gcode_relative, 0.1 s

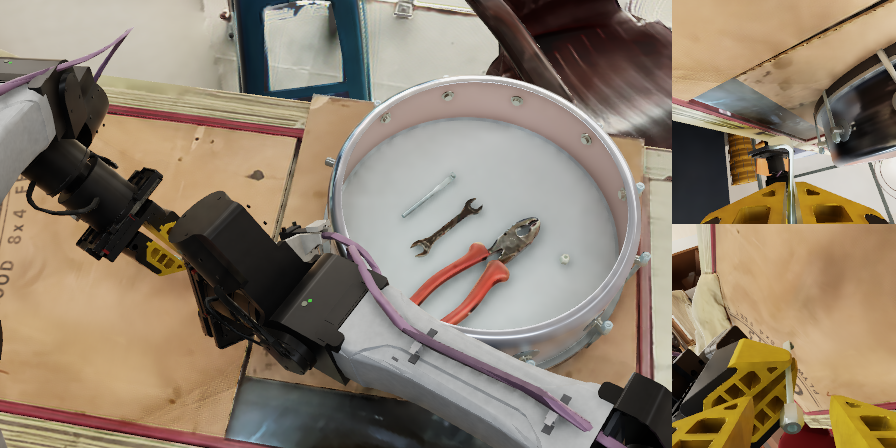R 293 182 169, 44 57 -69, -67 -30 -68, 39. L 318 216 141, -21 -67 -72, 87 -46 18, 4. Camera -34 -10 888, 48 8 -87, 12 -99 -3

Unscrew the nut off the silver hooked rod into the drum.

T1 G91 G1 X0.0 Y0.0 Z0.0 A0.0 B0.0 C0.0 S39.7
T2 G91 G1 X0.0 Y0.0 Z0.0 A0.0 B0.0 C0.0 S0.0
